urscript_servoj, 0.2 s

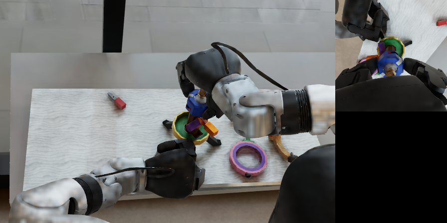R joints -108 -22 95 -2 42 69 -11, 341 25 197, -2 2 -100, 88 47 -1, 43, tips -22 72 125, -21 123 117, -53 60 56. L joints -44 53 -83 2 92 15 46, 299 41 75, 80 -33 -49, -39 -92 -3, 10, tips 1 74 125, 0 91 128, 42 40 58. Camera -135 202 780, 61 -16 -78, -8 -99 14
servoj([-1.8767, -0.3884, 1.6591, -0.0317, 0.7364, 1.1992, -0.1833]) # right
rq_move(140) # right
set_thumb([-0.022, 0.072, 0.125]) # right
set_index([-0.021, 0.123, 0.117]) # right
set_middle([-0.053, 0.060, 0.056]) # right
servoj([-0.7688, 0.9241, -1.4571, 0.0321, 1.6101, 0.2625, 0.8089]) # left
rq_move(228) # left
set_thumb([0.001, 0.074, 0.125]) # left
set_index([0.000, 0.091, 0.128]) # left
set_middle([0.042, 0.040, 0.058]) # left

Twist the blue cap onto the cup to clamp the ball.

servoj([-1.8553, -0.2806, 1.5755, 0.0851, 0.8116, 1.3953, -0.2142]) # right
rq_move(255) # right
set_index([-0.021, 0.124, 0.117]) # right
servoj([-0.7689, 0.9238, -1.4574, 0.0312, 1.6127, 0.2629, 0.8090]) # left
rq_move(255) # left
